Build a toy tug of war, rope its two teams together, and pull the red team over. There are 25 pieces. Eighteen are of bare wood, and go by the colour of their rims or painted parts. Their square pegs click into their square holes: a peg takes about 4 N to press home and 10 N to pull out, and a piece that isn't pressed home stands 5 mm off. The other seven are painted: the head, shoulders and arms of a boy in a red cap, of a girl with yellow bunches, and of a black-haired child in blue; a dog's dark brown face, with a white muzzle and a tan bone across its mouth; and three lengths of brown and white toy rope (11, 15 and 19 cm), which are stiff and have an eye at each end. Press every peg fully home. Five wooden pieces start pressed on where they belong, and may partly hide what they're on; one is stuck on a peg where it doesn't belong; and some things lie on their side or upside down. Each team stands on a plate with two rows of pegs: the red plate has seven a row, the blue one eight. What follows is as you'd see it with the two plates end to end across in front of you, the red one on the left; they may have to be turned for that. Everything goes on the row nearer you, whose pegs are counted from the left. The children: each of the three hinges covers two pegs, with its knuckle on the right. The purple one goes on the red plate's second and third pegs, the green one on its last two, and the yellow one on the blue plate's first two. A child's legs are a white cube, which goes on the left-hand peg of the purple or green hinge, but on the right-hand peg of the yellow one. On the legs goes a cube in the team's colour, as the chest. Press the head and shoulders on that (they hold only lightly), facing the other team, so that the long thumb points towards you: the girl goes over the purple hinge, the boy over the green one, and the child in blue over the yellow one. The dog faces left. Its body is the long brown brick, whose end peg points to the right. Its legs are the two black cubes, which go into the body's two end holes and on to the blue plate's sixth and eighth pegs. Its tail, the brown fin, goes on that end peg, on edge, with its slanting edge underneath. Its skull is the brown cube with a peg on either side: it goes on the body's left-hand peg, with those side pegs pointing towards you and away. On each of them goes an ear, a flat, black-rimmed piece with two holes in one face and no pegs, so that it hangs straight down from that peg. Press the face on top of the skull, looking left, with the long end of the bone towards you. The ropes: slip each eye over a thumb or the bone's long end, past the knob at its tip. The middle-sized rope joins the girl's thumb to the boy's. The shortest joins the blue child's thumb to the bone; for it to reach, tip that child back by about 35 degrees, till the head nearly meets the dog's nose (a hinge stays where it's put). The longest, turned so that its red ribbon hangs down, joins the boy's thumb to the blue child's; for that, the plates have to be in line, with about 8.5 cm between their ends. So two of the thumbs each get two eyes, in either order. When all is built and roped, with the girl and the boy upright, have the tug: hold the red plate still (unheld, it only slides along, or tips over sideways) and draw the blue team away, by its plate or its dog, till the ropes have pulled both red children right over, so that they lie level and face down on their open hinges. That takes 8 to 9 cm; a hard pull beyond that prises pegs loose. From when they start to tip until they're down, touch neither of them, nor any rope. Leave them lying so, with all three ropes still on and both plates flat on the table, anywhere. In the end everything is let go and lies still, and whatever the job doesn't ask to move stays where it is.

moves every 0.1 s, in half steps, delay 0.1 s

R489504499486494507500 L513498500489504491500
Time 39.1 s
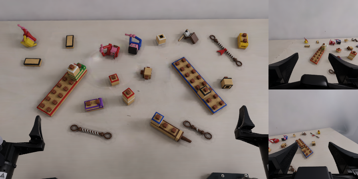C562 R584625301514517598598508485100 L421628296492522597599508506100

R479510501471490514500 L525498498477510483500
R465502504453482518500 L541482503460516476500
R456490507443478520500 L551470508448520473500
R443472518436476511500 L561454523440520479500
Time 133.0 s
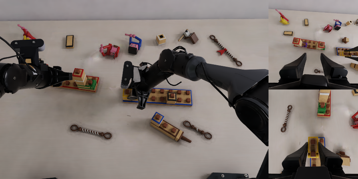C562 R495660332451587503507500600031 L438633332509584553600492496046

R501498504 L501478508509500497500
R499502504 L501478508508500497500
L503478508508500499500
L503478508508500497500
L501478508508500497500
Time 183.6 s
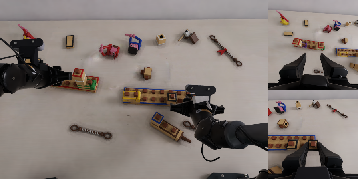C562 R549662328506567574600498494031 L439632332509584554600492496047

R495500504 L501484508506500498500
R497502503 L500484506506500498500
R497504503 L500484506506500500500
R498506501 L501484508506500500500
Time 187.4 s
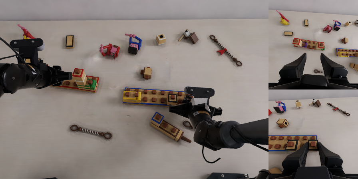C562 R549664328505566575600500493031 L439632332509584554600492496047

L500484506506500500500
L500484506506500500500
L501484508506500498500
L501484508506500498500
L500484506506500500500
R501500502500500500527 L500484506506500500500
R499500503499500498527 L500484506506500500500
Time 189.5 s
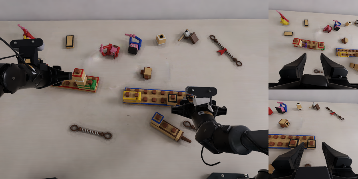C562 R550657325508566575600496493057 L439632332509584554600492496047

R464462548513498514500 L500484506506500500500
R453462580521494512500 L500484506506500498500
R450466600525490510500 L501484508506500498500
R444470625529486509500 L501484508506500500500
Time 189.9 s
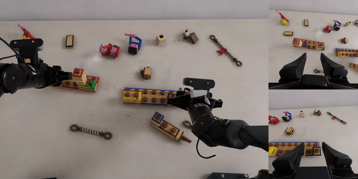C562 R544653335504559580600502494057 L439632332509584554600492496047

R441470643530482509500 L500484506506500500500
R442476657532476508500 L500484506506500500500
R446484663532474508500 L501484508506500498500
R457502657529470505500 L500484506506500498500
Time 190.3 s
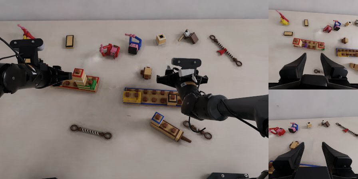C562 R535652360493546588600505505057 L439632332509584554600492496047

R465516650526466502500 L500484506506500500500
R478528626519466500500 L500484506506500500500
R488534606514468497500 L500484506506500500500
R496536580509470495500 L500484506506500498500
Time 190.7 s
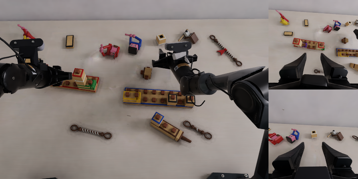C562 R531659382478538590597503523057 L439632332509584554600492496047

R501536565506474494500 L500484506506500498500
R495522553505482496500 L500484506506500500500
R489508548506490498500 L501484508506500500500
R490498531 L501484508506500500500
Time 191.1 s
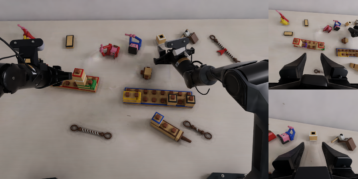C562 R531665391469536588594500534057 L439632332509584554600492496047

R495492516 L500484506506500498500
R500492506 L500484506506500498500
R502492506 L500484506506500500500
R502492506 L501484508506500500500
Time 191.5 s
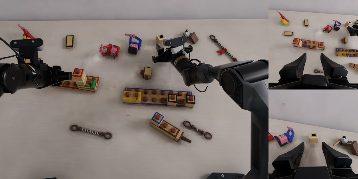C562 R530666393468535588594499534057 L439632332509584554600492496047

R501492504 L500484506506500500500
R501492504 L500484506506500498500
R502492506 L500484506506500498500
R502490506 L500484506506500500500
R501492504 L501484508506500500500
R501492504 L500484506506500500500
R501492504 L500484506506500498500
R501490504 L501484508506500498500
R495498516 L500484506506500500500
R489504529498500501500 L500484506506500500500
R485508541 L500484506506500500500
R482510544499500503500 L501484508506500498500
R483506537 L501484508506500498500
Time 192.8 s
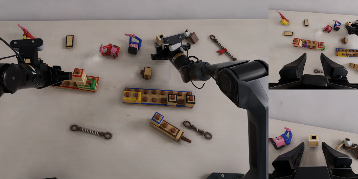C562 R528667398468535588594499534057 L439632332509584554600492496047

R486500532501500504500 L500484506506500500500
R489496518 L500484506506500500500
R493494509 L500484506506500500500
R495494504 L500484506506500498500
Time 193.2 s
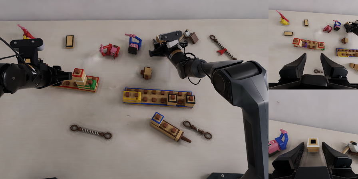C562 R527668402468534588594500534057 L439632332509584554600492496047

R497492503 L500484506506500498500
R497492503 L500484506506500500500
R497492503 L501484508506500500500
R496492501 L500484506506500500500
R496492501 L500484506506500498500
R496492501 L501484508506500498500
R496492501 L500484506506500500500
R499492503 L500484506506500500500
R499494503 L501484508506500500500
R499492503 L500484506506500498500
R496492501 L500484506506500498500
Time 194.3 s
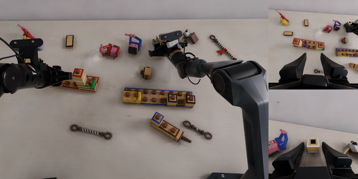C562 R527668402468535588594501533057 L439632332509584554600492496047

R496492501500500500460 L500484506506500500500
R496492501500500500460 L501484508506500500500
R499492503500500500460 L500484506506500500500
R497490503502500499470 L500484506506500498500
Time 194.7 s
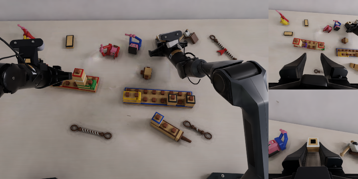C562 R527669402468535588594501533031 L439632332509584554600492496047

R497492503502500499470 L501484508506500498500
R499492503502500499470 L500484506506500500500
R496490501 L500484506506500500500
R496492501 L500484506506500500500
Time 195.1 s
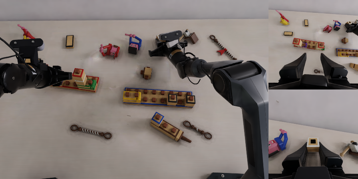C562 R527669402469535588594500533031 L439632332509584554600492496047

R497492503 L501484508506500498500
R496492501 L501484508506500498500
R498478501498500501490 L500484506506500500500
R499464498 L500484506506500500500
R503462497488504508490 L501484508506500500500
R509460497480510515490 L500484506506500498500
R523478492466522529490 L500484506506500498500
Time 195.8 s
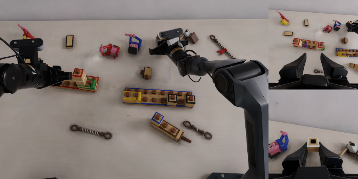C562 R528666402470539587595505531031 L439632332509584554600492496047

R532490489456530538490 L500484506506500500500
R538494487452538544490 L501484508506500500500
R542488488451544549490 L500484506506500500500
R543482485453546548490 L500484506506500498500
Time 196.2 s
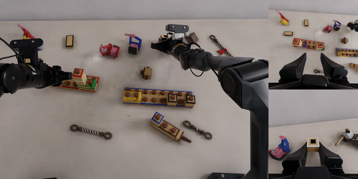C562 R532667399475556579595530508031 L439632332509584554600492496047

R540480480453548548490 L501484508506500498500
R534482469451550549490 L500484506506500500500
R531482460447552550490 L500484506506500500500
R527478444442560552490 L500484506506500500500
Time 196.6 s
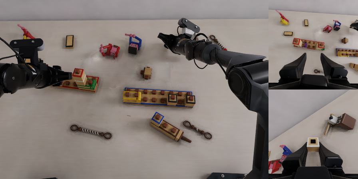C562 R537667393480572567582550471031 L439632332509584554600492496047

R523472433436564554490 L500484506506500498500
R519462419430570556490 L501484508506500498500
R514452411429572556490 L501484508506500500500
R506440407431570551490 L500484506506500500500
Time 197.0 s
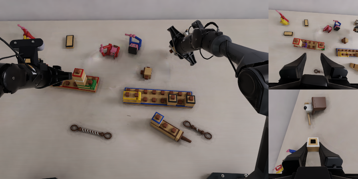C562 R540663381478587544546549426031 L439632332509584554600492496047

R499434405433568546490 L500484506506500500500
R495432413442556539490 L500484506506500498500
R493436420448548533490 L500484506506500498500
R495454432455532524490 L500484506506500500500
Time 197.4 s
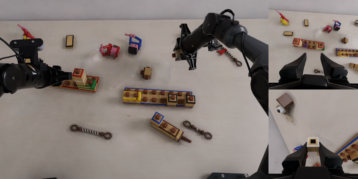C562 R539654367470593522508525404031 L439632332509584554600492496047

R499470441461522516490 L501484508506500500500
R504508463468508507490 L500484506506500500500
R507538478475498502490 L500484506506500498500
R509570489481496500490 L501484508506500498500
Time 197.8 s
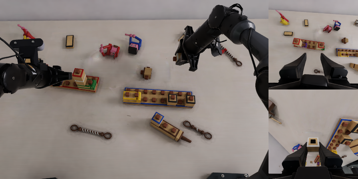C562 R539653361466594509499509400031 L439632332509584554600492496047

R510592486485498501490 L500484506506500500500
R507584485490500501490 L500484506506500500500
R506572487492500501490 L500484506506500500500
R503550490 L500484506506500498500
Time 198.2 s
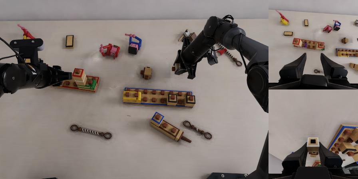C562 R540667359466594501501501400031 L439632332509584554600492496047

R503534490496500501490 L501484508506500498500
R504520492 L500484506506500500500
R502510495 L500484506506500500500
R503504497 L500484506506500500500
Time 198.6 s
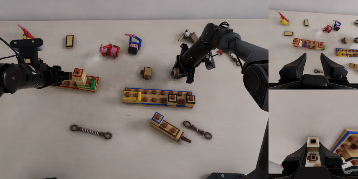C562 R540671358466594500501501400031 L439632332509584554600492496047

R505502496 L501484508506500498500
R504502494 L501484508506500498500
R502502495 L500484506506500500500
R502502495 L500484506506500500500
R502502495 L500484506506500500500
R502502495 L500484506506500498500
R502502495 L500484506506500498500
R503502497 L500484506506500500500
R503502497 L501484508506500500500
R503502497 L500484506506500500500
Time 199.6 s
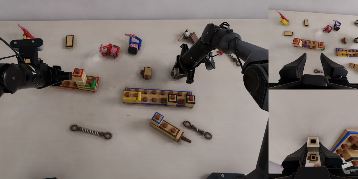C562 R540671358465594500501500400031 L439632332509584554600492496047

R503502497 L500484506506500498500
R503502497497500499517 L517486518503514503510
R503502497497500499517 L533488529501528508510
R503502497497500499515 L564494552499546509506
L592500564494558508500
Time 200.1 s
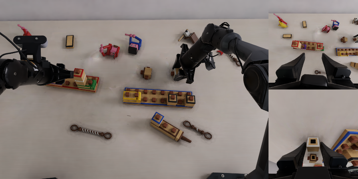C562 R540671358465594500501500400046 L442631336512584553599495484056

R505484496 L617508574494566502500
R507468491496502499500 L632514577496570499500
R513452494497500499500 L646522574498572494500
R515436499 L653528568502572493500
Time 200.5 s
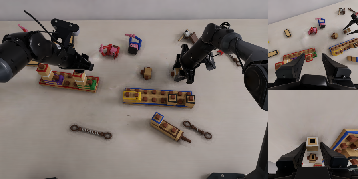C562 R540670357465594498500498400047 L462635349529586541586495449057

R527418505517492494500 L659534557505574490500
R541406503530486490500 L661536548508574487500
R563390480544478481500 L661542537511574483500
R578382462552472472500 L662544529512574481500
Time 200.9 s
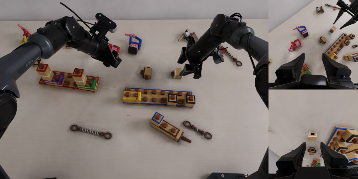C562 R545656356468595507507509401047 L487644358548583527558493419057

R590380441558468465500 L662548516516572478500
R592384430560466460500 L660550504517572475500
R588400419556466460500 L646546494518564473500
R585414416553468458500 L635544485517558471500
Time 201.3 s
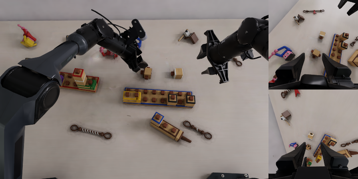C562 R559637344482593532528536411047 L512655361565575512523495403057

R572434420546472461500 L613534484514542474500
R562448423540476463500 L597528486510532475500
R548466437532482470500 L573518490507518483500
R539476446525486474500 L556512491504512488500
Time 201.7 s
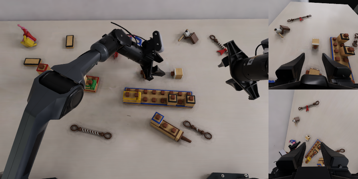C562 R570629330493586551547547426047 L528664359574567502503499400057

R526484470516492484500 L534500495502506493500
R516488490509496490500 L521488499502504493500
R509490501507498495500 L511482501502502495500
R506490504505498496500 L508482499
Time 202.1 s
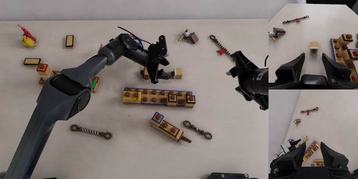C562 R572628326496584555552548430047 L532666359575566501501500400057

R503490503505498496500 L508482497
R503490503 L506482500
R503490503 L506482500
R503492503 L506482500
R503492503 L506482500
R503490503 L506482500
R503490503 L506484500
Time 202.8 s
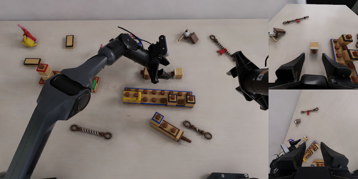C562 R572628326496584555552548430047 L532666359575566501501500400057

R503490503 L506486498
R503490503 L504488499
R503490503 L502488499
R503492503 L502488499
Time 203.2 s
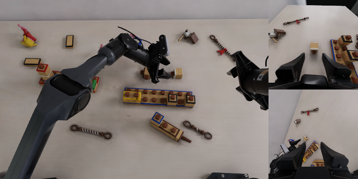C562 R573627326497583555553549430047 L532666359576565501501500400057

R501494504 L502490499
R501496504 L502490499
R501498502 L502490499
L502490499
L502490499
L502490499
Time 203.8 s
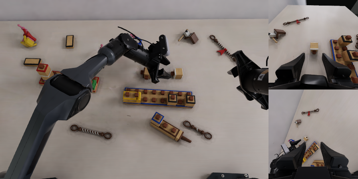C562 R573627326497583556553549431047 L532665359576565501501500400057

L500492500
L500496500
hold
hold
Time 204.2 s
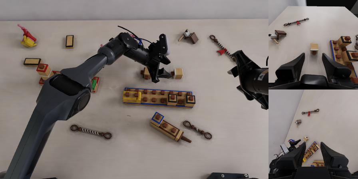C562 R573627326497583556553549431047 L532664359576565501501501400057

L515506499497498499500
L528516497496498499500
L540528494
L544542491
L533546493498500505500
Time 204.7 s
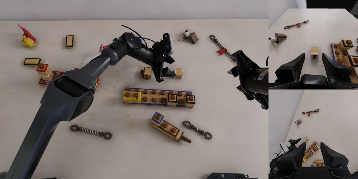C562 R573627326497583556553549431047 L538665359578563501501501400057

L522542497
L509532501
L503522501
L497518499
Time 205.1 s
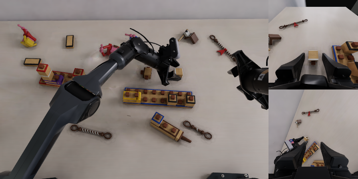C562 R573627326497583556553549431047 L542668358577564501500501400057

L496518499
L496518499
L496518499
L496518499
L496518499
L496518499
L496518499
L496518499
L496518499
L496518499
L494520502
L492522503
L494522502
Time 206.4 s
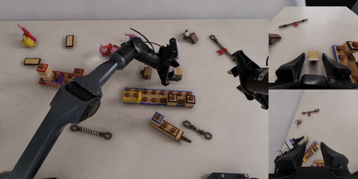C562 R573627326497583556553549431047 L542669358577564501500501400057

L496516501
L496514501
L496512501
L496510501
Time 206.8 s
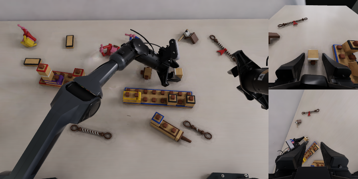C562 R573627326497583556553549431047 L542670358577564501500501400057

L497510503
L496512501
L496510501
L496512501
L496512501
L496512501
L496512501
L496512501
L496512501499498503460
L496512501499498503460
L496512501499498503460
L496512501499498503469
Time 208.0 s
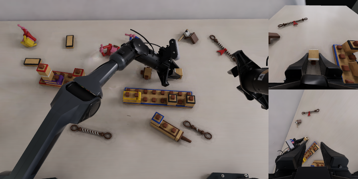C562 R573627326497583556553549431047 L542670358577564501500501400031

L496512501499498503469
L496512501499498503469
L496510499
L496510499
L496510499
L496510499
L495494498494498502490
L494478496492498503490
L493466498484490503490
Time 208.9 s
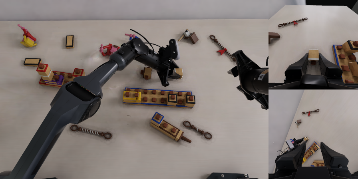C562 R573627326497583556553549431047 L542670358576565500502499400031

L491452503480482503490
L485446505465466502490
L477446506453452499490
L466454501441444501490
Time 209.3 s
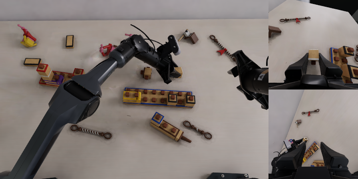C562 R573627326497583556553549431047 L540664357574567499517481403031

L462462500436440503490
L462462500437438503490
L461462499439440502490
L458464495437436503490
